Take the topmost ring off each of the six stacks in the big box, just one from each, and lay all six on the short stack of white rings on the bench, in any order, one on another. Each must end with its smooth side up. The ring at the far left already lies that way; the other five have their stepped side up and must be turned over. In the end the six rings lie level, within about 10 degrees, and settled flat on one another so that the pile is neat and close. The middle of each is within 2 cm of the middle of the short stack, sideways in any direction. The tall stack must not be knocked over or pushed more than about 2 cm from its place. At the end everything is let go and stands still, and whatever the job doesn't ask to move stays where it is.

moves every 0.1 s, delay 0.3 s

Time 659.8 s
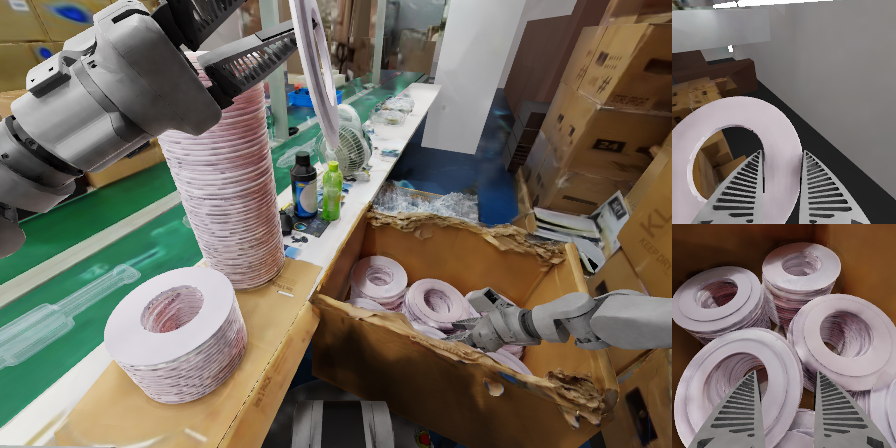C536 R583679361463583542576502565075e630549265 L491492334580456541480416449050e377521228 E500536

L501500498e500500501
L504501493502501502490e500500500
L509504485505503505490e500500499
L513507478508504507490e500500497
L514510473511504509490e501500495
L517515467512505512490e501499493
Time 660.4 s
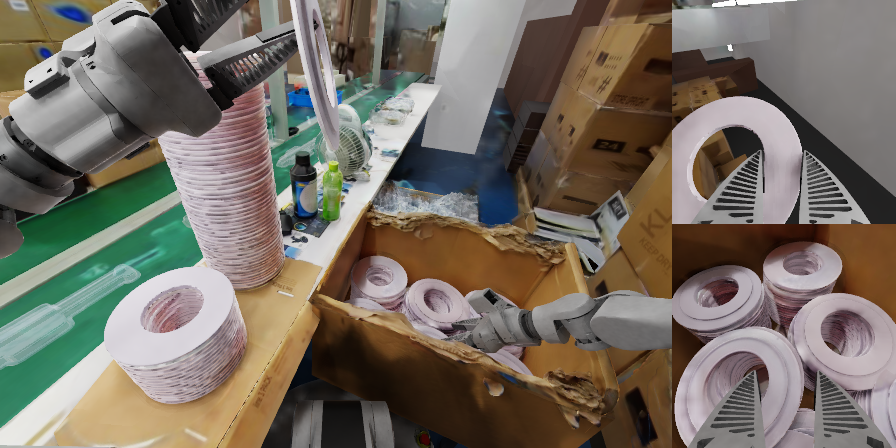C536 R583679361463583542576502565075e630549265 L492493332582457539481417448050e377521227 E500536

L519523463513506514490e501499491
L518532462514506516490e501500491
L516539463514506518490e502500490
L512547464513507519490e502500489
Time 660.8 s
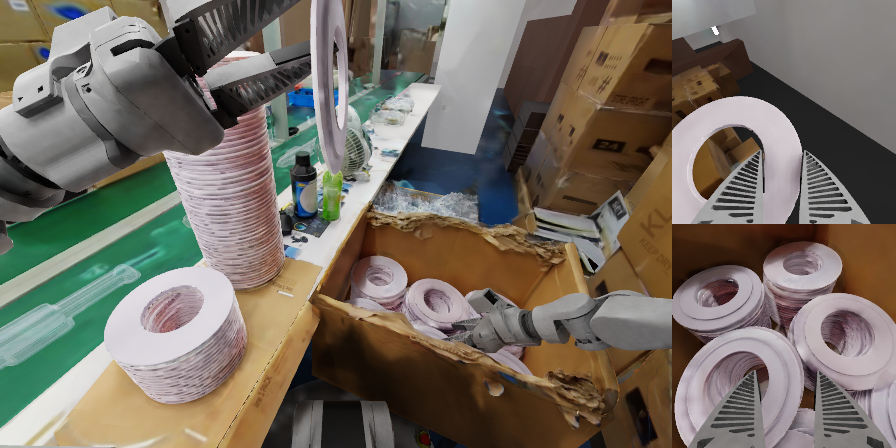C536 R583679361463583542576502565075e630549265 L499499320590465527490424436050e377521225 E500536

L508556467513507521490e502500489
L501563472513506523490e503500488
L494567478511505524490e503500486
L485570484510503525490e504499486
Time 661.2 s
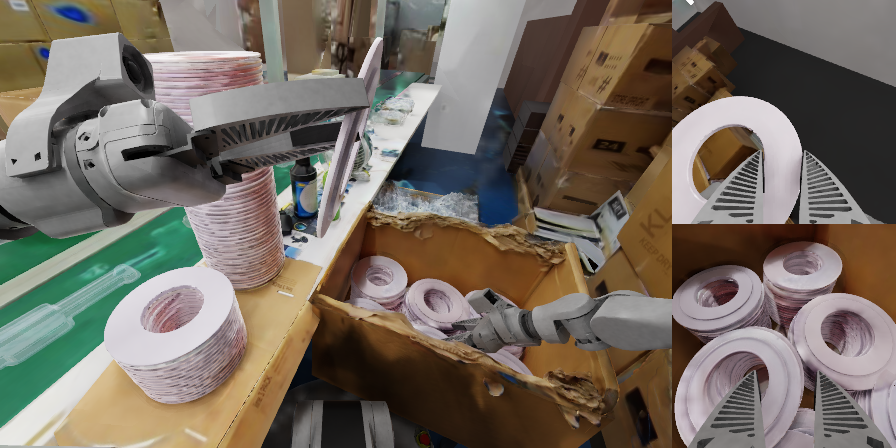C536 R583679361463583542576502565075e630549265 L504517305598486513502438422050e378521221 E500536

L477571490509502526490e504499486
L468570497508501526490e504500488
L460566502507500526490e504500489
L454560506506498525490e504500488
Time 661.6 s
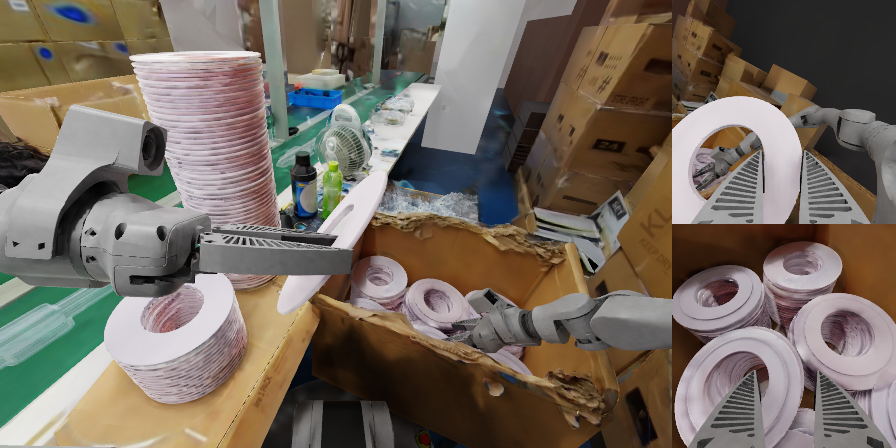C536 R583679361463583542576502565075e630549265 L500546297598521507516456412050e379521216 E500536

L449554509505497524490e504500489
L445546511504496523490e504500490
L443538512503495522490e504499491
L445531512503494520490e504499491
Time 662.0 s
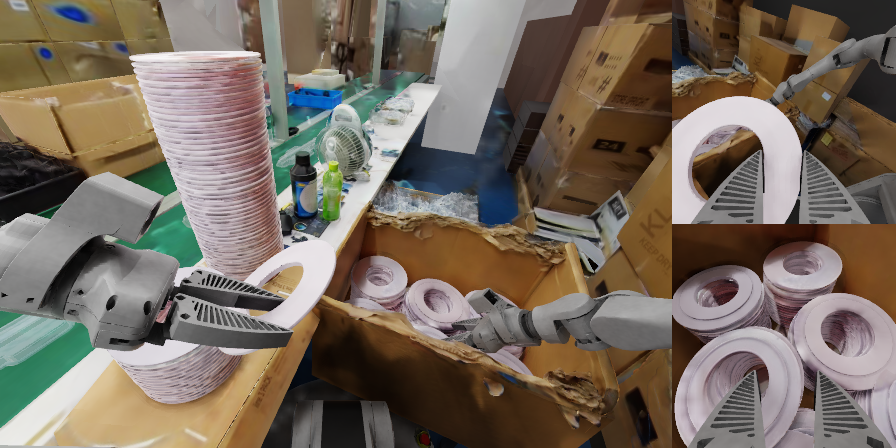C536 R583679361463583542576502565075e630549265 L483573299583554512530474408050e381521211 E500536

L448524511503494517490e504500491
L452518510502494515490e503500492
L458512509502495513490e503500494
L466508506502496510490e502500495
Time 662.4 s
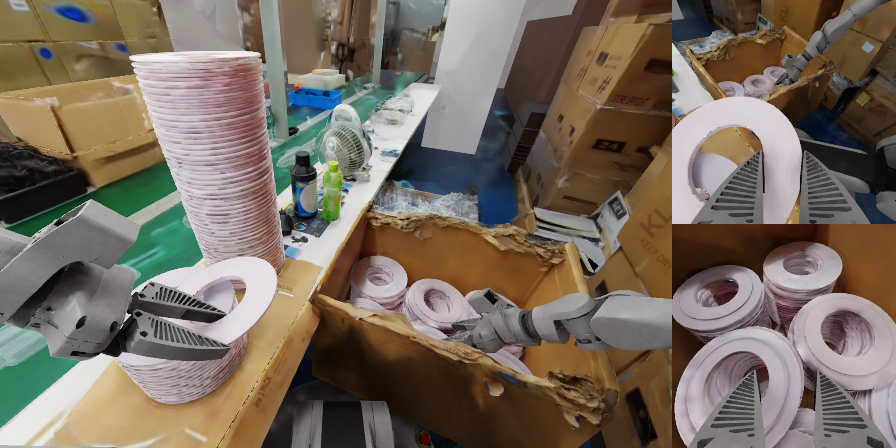C536 R583679361463583542576502565075e630549265 L459588305562576522543491410050e382521207 E500536

L475505504501497507490e502500495
L486502503501498504490e501499498
L494501501e500499499
L497500501
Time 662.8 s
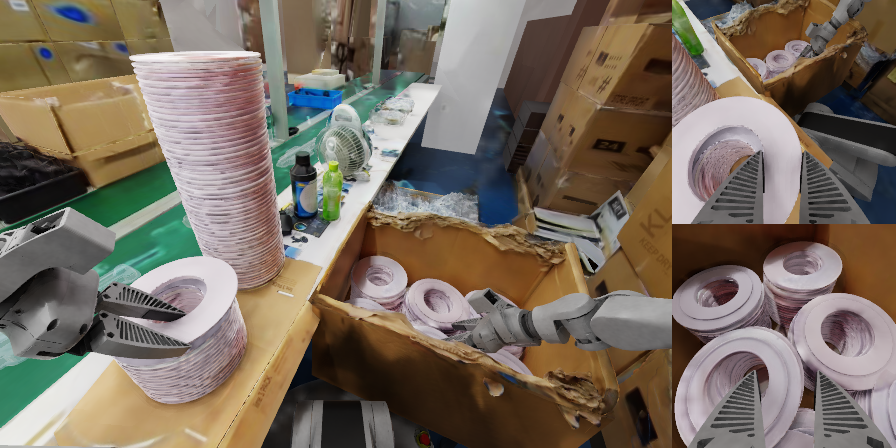C536 R583679361463583542576502565075e630549265 L443593308547584528550501413050e383521205 E500536

hold
hold
hold
R500501500 L500501501
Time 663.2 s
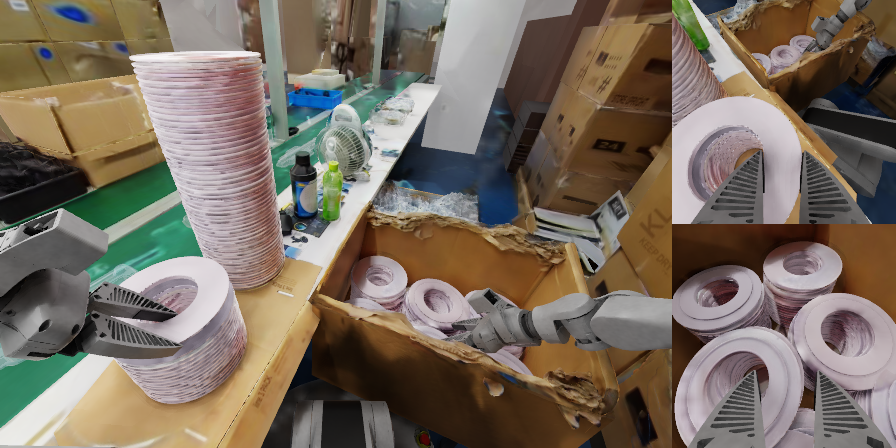C536 R583679361463583542576502565075e630549265 L441593308544585529551502414050e384520204 E500536

R499503500 L500502501
R499504500 L500503501
R499505500 L500503502500500501490e499490502
R500505500501500499500 L500503502e499489502
R500504500 L501504499
R500504500 L501503500
R499504501 L501503501
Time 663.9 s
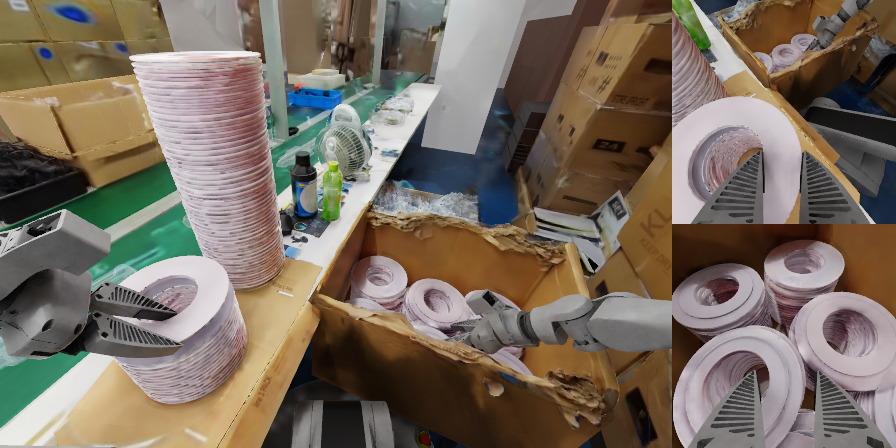C536 R582681361463583542576501565075e630550265 L440594309543585529551503414050e384519204 E500536

R500505501 L500503502
R500505501 L500503502e499493502
R501505500 L499503502e500492502
R501504500e499497506 L501502500500500501490
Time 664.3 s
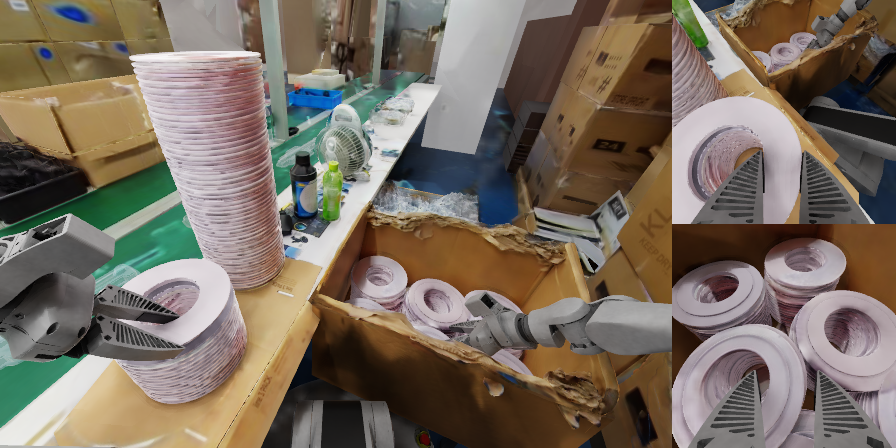C536 R582682361463583542576501566075e629551266 L441595309544585528551503414050e383518205 E500536

R501504501e499497506 L501502501
R499495514 L501503500
R499499509 L500503499
R500501506 L500503500
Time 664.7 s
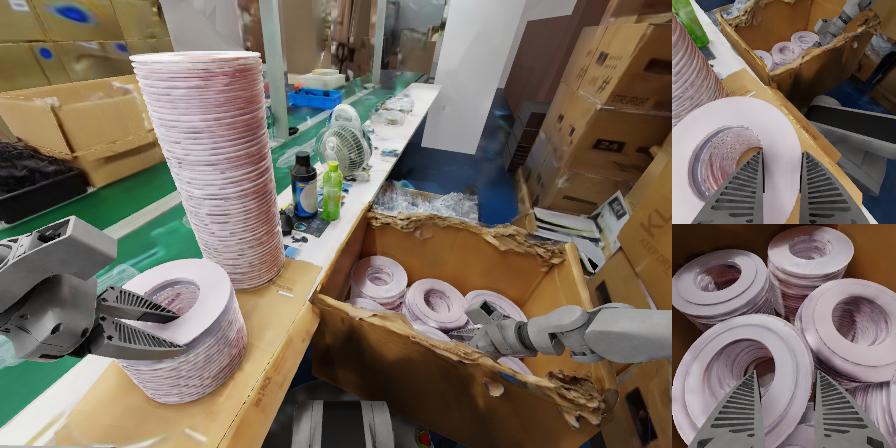C536 R582686358463584540575501566075e629551267 L440596310543586529551504414050e383516205 E500536

R501502504 L500503500
R501501504 L500502501
R500502504
R500502504 L500502501
